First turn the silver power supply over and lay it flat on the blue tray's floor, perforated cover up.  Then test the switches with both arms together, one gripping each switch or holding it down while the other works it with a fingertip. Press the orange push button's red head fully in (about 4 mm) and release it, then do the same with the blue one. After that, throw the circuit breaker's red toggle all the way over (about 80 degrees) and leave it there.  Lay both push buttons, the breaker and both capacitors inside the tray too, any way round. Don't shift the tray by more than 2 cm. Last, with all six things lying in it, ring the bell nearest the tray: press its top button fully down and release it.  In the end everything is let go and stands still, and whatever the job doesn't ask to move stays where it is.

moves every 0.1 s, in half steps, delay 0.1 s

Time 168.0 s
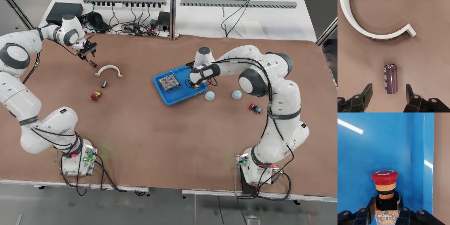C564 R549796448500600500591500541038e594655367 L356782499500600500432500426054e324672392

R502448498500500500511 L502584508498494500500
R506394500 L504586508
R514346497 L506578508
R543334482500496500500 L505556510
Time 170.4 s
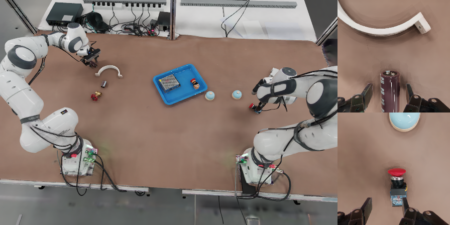C564 R647781396501600498564501577049e634629320 L356797500501600499434500424054e325679396

R525498519
R523496521
R523494521
R523494521
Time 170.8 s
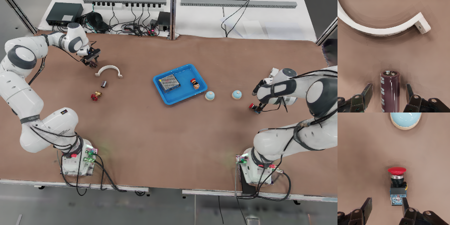C564 R647782396501600498563501577049e634629320 L356797500501600499434500424054e325679396

R523494521
R521494519
R519496515
R513496513
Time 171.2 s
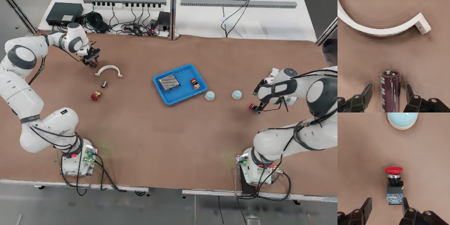C564 R649781398501600499563500578049e634629321 L356797500501600499434500425054e325679396

R506500508
hold
hold
R496500498
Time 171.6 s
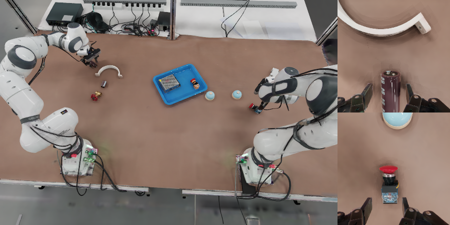C564 R650781399502600499563499578049e634629322 L356797500501600499434500425054e325679396

R494498498
R494498498
R494498498
R494498498
R494498498
R494498498
R494498498
R496498498
R496498498
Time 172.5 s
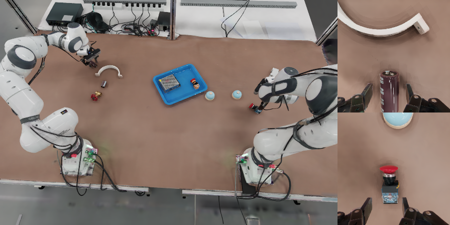C564 R650781399502600499562499578049e634629322 L356797499500600499434500425054e325679396

R496498498
R496498498
R498498498
R500516502500500502513 L500500502502500500460
R502532508500498502513 L500500502502500500460
R503560510500498504513 L500500502502500500460
R509586514 L500500502502500500465
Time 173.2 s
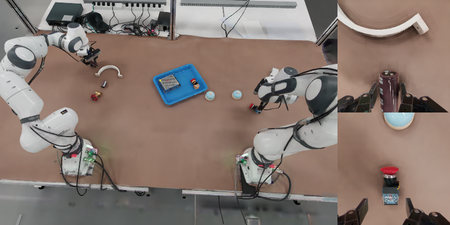C564 R649782399501600499562500579062e634630324 L356797499500600499434499425033e325679396

R515590509 L502480502502500500471
R522586503 L502458502502500500471
R524566505498500492500 L510410497502498500471
R521546509500500494500 L516368491
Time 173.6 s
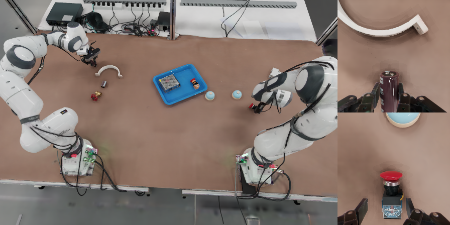C564 R649793398498600499561502579063e631632337 L356793500500600501434501425029e325676394

R517526511 L544354469496490500490
R515516511 L569356452494482500490
R517510509 L608394428494472500490
R519508509 L637430414496464500490
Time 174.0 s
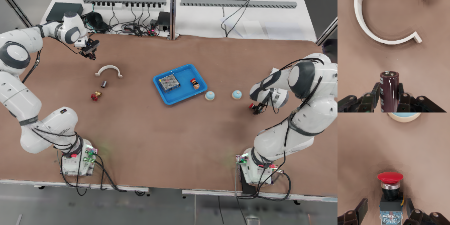C564 R648796399499600498561502579063e629633343 L362774498500600502436501423029e327667390

R518508507 L655464403496460498490
R518508507 L663484403496458496490
R516508505 L665492410498458496490
R514508503 L665492416500456496490
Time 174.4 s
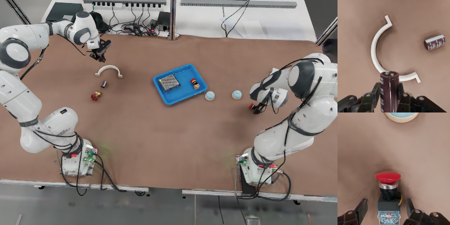C564 R649796399499600500561501579063e629633343 L385769484498600500450499414029e336656386

R508506502 L668488420502456496490
R504504502 L668484422502456496490
L668480424502456496490
L668478426502456496490
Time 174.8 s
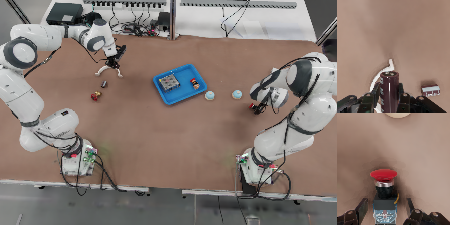C564 R651797400500600499561500579063e628634345 L410770470499600499467499406029e346652385

L668478428502454496490
L670478430502454496490
L670480432502454496490
L673482434502456496490
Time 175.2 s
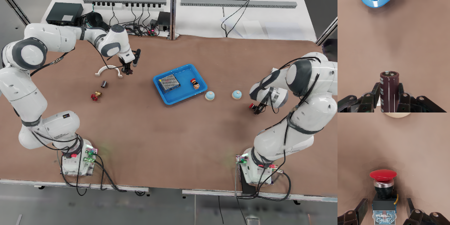C564 R651797400501600499561500579063e628634346 L434769457498600499486499401029e357649385

L675482436502456494490
L679478438502456494490
L681478440500456494490
L685478439498454494490
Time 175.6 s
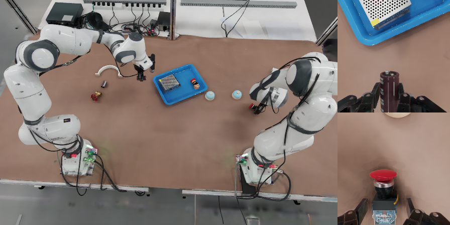C564 R651797400501600499561500579063e628634346 L458769444498600501504502400029e370649385

L687482435496454494490
L688490433494456494490
L682514433490458495490
L675538436488460495490
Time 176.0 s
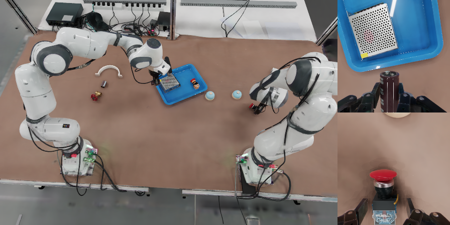C564 R651797400501600499561500579063e628634346 L481765432498600505524506403029e383651384

L644582454488466495490
L616616467488472495490
L580640489490480497490
L556650507492486494490
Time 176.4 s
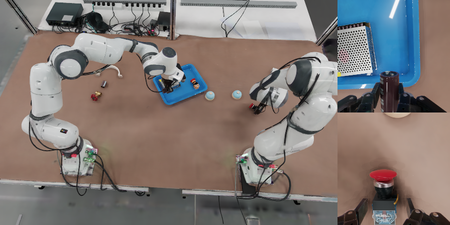C564 R651797400501600499561500579063e628634346 L498774422498600503537503407029e396659386

L545628515496490494490
L539602516498492494490
L537566514500494496490
R500500496 L535544512
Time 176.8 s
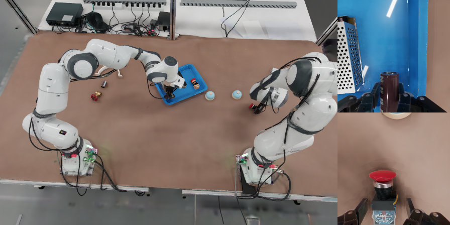C564 R651796400500600500561500579063e628634345 L500790422499600500539500408030e401668391

R500500496 L533538508
R500500496 L531532508
R498500496 L528528506
L529524508500494498490
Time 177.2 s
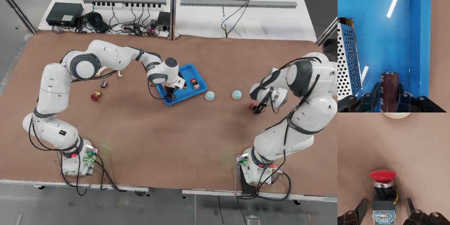C564 R651797400500600500561500579063e628634345 L501793423499600500539500408030e402670391

L529522508
L527522508
L526520506
L522512507
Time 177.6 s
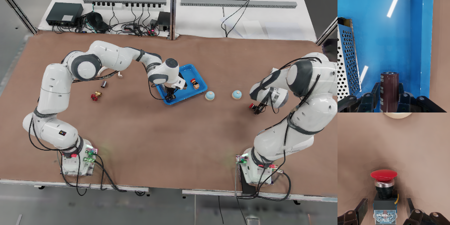C564 R651796400500600500561500579063e628634345 L502794423499600500540501408030e403671391

L518512507
L516512507
L514510505
L510510503
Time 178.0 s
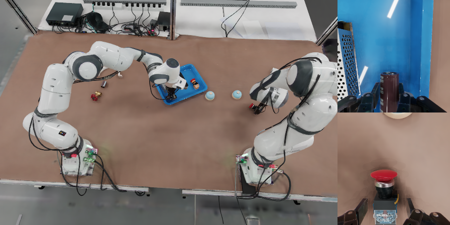C564 R651796400500600500561500579063e628634345 L503794423499600500541501409030e404672391

L506508502
L504508502
L504508502
L502506500
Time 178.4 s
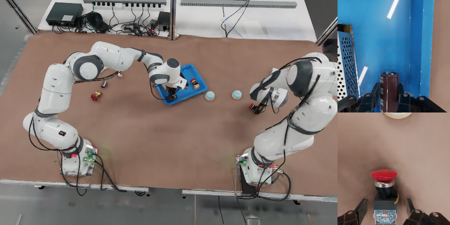C564 R651796400500600500561500579063e628634345 L504795424500600500541500409030e404673392

R500500500500500500460 L502502500500500500516
R500500500500500500460 L502496500500500500516
R500500500500500500460 L502476500500500500516
R500500500500500500460 L502456500500500500509
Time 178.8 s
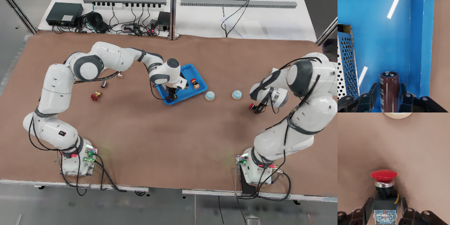C564 R651796400500600500561500579041e629634345 L504795424500600500541500409041e404673392

R500480500500500500465 L500406504500502498500
R500458500500500500465 L496362506500504496500
R494416502500500500465 L489324519497514488500
R482382507 L482300533495522478500
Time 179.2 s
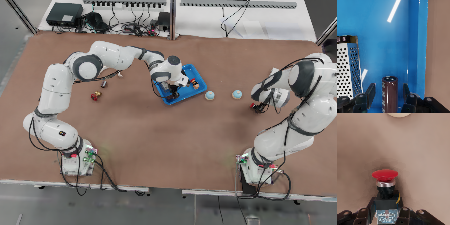C564 R652794399501600498560501580035e630633341 L508788426503600501541500409045e403671391

R447358521507500510490 L475304558496538462500
R420346535509498516490 L470322574497548450500
R385370551509492520490 L473350582502556438500
R356400566509486522490 L479376583506560432500
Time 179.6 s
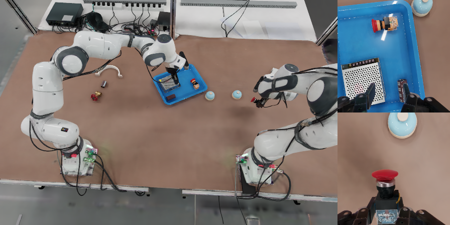C564 R644774402495600499557503582035e636630319 L510757441528596499521493403045e389663393

R328440580507484524490 L486398571508554435500
R317472589505482526490 L501412556510550437500
R319490595503480524490 L514434529507540450500
R325500600503478522490 L519448509504532460500
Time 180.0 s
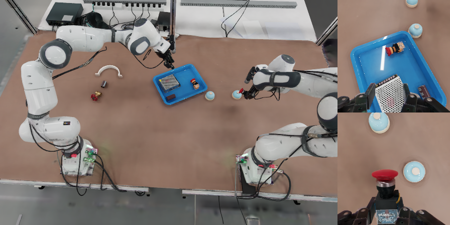C564 R616764411479598504548507587035e637630314 L507745456553584497497498400045e374665399

R332506608505478520490 L520460491500522472500
R334512614509480520490 L517460485501518478500
R334514618511480517490 L513462481499512486500
R333516620513482517490 L507466480499510490500
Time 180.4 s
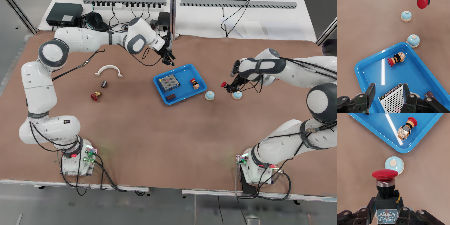C564 R592762420465594504537510592035e632630324 L509743458561579494491500400045e369670402

R328516618513482517490 L503468480500510492500
R322518616513482517490 L503470480500510492500
R318518613513480519490 L501472480500508494500
R314520611513480519490 L501474478498508494500
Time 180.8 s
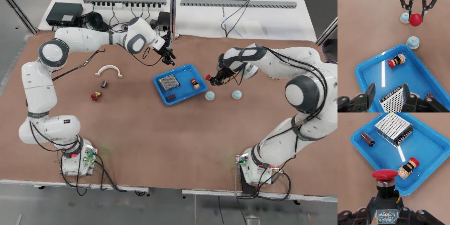C564 R567760434453588507527507596035e619632336 L510742458562578494490500401045e369671403

R322522604513482519490 L499478480498506494500
R327524600513484519490 L495488484
R362528582509488516490 L491498486
R394530568507492512490 L491504488
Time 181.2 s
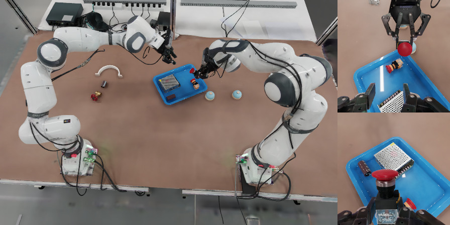C564 R542758445443582508517502599035e607637346 L511739457565576491487499401045e368670403

R433532552502496508490 L494504492
R454528539502498506490 L496500496
R472528528
R479526521 L498496502
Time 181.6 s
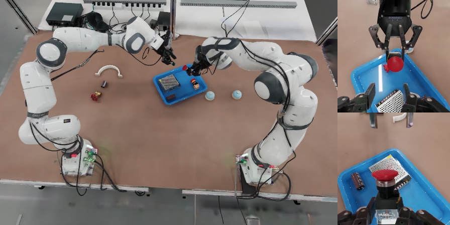C564 R533758451440579509513499599035e601641351 L510740455564576490486499401045e368670403

R483528515 L496498504
R483528513 L496498504
R483530513 L496498502
R483530513 L498500502
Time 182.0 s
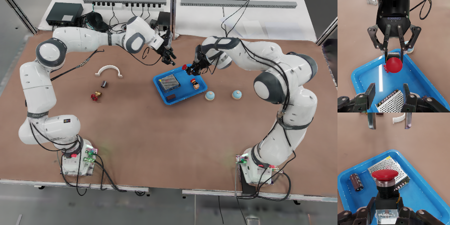C564 R532758452439579509513499599035e601642352 L510739455564576490486499401045e368670402

R487530513
R491524511 L498504502
R496514508 L498504502
R498504504 L500504502
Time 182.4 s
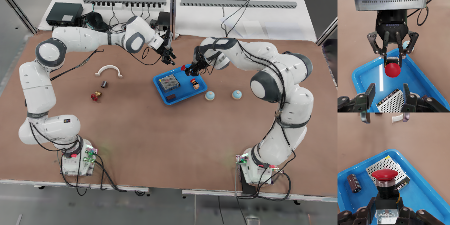C564 R531762453439579508513500599035e599644354 L510739455564576491486499401045e367669402

R500494500
R502490496
R502492494
R504492494
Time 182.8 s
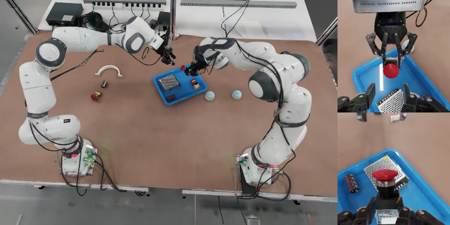C564 R530762454439579509513500599035e598645355 L509739456564576491487499401045e367669402

R504494492
R504494492
R504494492
R504496492
R504498492
R504500492
